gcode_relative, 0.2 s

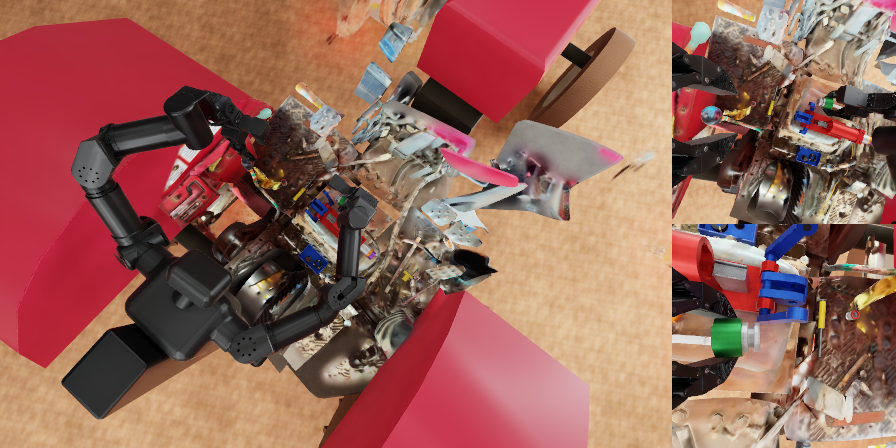R 582 -119 160, -3 26 -97, 100 8 -1, 48. L 467 173 488, 4 -25 -97, -96 -28 3, 52. Camera 324 -289 1586, 12 10 -99, 66 -76 0

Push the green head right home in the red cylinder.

T1 G91 G1 X-5.1 Y-38.6 Z28.5 A-0.2 B-0.2 C-0.6 S35.6
T2 G91 G1 X0.0 Y0.0 Z0.0 A0.0 B0.0 C0.0 S52.7
